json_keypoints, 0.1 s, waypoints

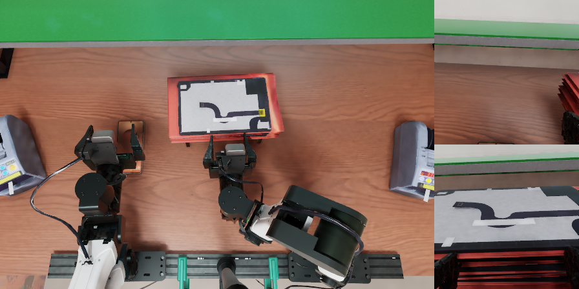R 299 0 152, 100 7 -3, 7 -100 3, 79. L 303 272 204, 99 5 -10, 5 -100 1, 94. Camera 24 29 910, 33 0 -94, 1 -100 0
{"right": {"points": [179.6, -8.2, 155.8, 295.9, 49.2, 150.4, 302.7, -49.3, 152.9]}, "left": {"points": [183.9, 266.1, 215.1, 306.2, 215.5, 204.1, 300.2, 329.2, 203.3]}}

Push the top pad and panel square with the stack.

{"right": {"points": [185.5, -2.5, 155.7, 301.0, 56.9, 151.9, 309.2, -42.3, 154.7]}, "left": {"points": [184.1, 265.9, 213.2, 306.7, 215.7, 202.7, 300.2, 329.6, 202.8]}}
